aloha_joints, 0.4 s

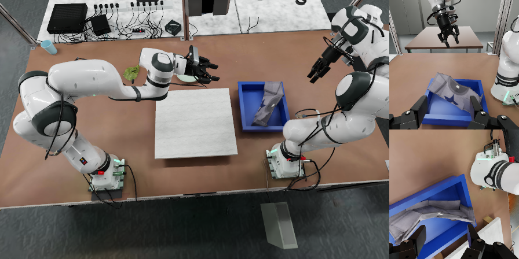R joints -15 -16 -12 -129 9 85 88, 317 -630 317, -37 37 -85, -82 30 49, 64. L joints -49 0 -12 -119 -97 153 111, 313 -118 415, -1 -93 -37, -100 1 -1, 64. Camera -286 29 1193, 38 -2 -93, -7 -100 0
[-0.858, -0.002, -0.209, -2.074, -1.699, 2.667, 1.937, 0.72, -0.254, -0.281, -0.211, -2.243, 0.152, 1.481, 1.531, 0.72]

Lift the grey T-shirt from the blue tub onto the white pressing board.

[-0.858, -0.002, -0.209, -2.074, -1.699, 2.667, 1.937, 0.72, -0.328, -0.290, -0.273, -2.400, 0.350, 1.692, 1.682, 0.71]
